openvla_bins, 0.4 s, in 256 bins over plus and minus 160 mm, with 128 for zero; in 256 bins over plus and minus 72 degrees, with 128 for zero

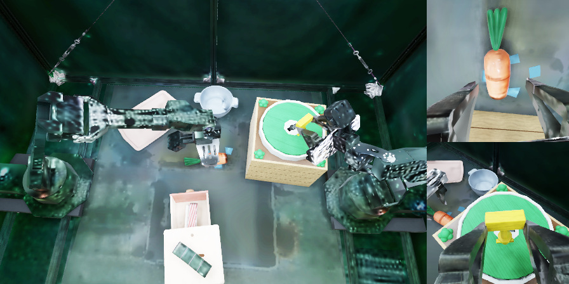R 232 -46 733, -54 -47 70, 78 -60 19, 43. L -12 31 922, -1 40 91, -12 -91 40, 59. Camera 927, 1 -41 -91

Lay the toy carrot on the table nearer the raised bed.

127 119 136 130 123 137 0 128 128 128 128 128 128 241
